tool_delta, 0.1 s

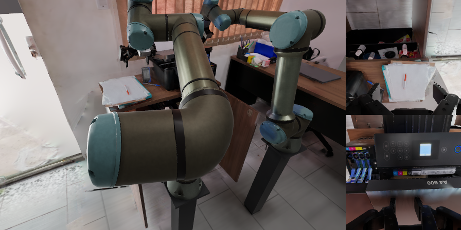R 144 370 1253, -19 90 38, -89 0 -46, 35. L -158 306 799, -20 87 45, -91 0 -42, 88. Camera 944, 0 59 81, 100 0 0

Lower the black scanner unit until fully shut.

R510500510500500500501
